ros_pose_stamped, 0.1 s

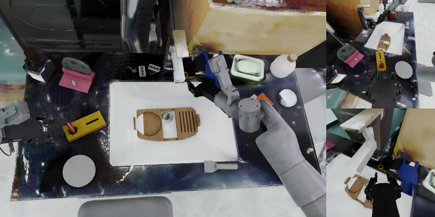R 556 -251 192, 70 39 -59, 48 -88 0, 35. L 382 199 262, 27 -74 -62, -94 -34 -1, 31. Camera 161 -5 1012, 34 -14 -93, -7 -99 13
right_pose: {position: {x: 0.5563, y: -0.2508, z: 0.1916}, orientation: {x: -0.865, y: -0.221, z: -0.436, w: 0.112}}
right_gripper: {position: 0.0351}
left_pose: {position: {x: 0.3818, y: 0.1988, z: 0.2616}, orientation: {x: 0.734, y: -0.520, z: 0.358, w: 0.248}}
left_gripper: {position: 0.0313}

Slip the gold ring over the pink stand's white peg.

right_pose: {position: {x: 0.5649, y: -0.2493, z: 0.1994}, orientation: {x: -0.858, y: -0.228, z: -0.446, w: 0.114}}
right_gripper: {position: 0.0364}
left_pose: {position: {x: 0.3818, y: 0.1989, z: 0.2615}, orientation: {x: 0.735, y: -0.520, z: 0.358, w: 0.249}}
left_gripper: {position: 0.0317}
